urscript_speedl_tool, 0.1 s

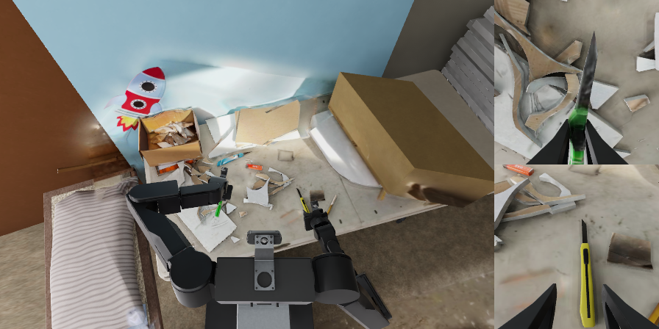R 250 1277 449, -21 61 76, 96 -1 27, 42. L -142 1244 507, -1 100 8, 98 3 -18, 13. Camera 1355, -2 88 48, 100 2 0

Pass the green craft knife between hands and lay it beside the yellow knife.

speedl(in_tool([0.085, -0.127, 0.050, 0.07, 0.06, -0.10]), a=5) # right
rq_move(147) # right
speedl(in_tool([0.120, 0.055, -0.027, 0.06, 0.14, -0.46]), a=5) # left
rq_move(255) # left
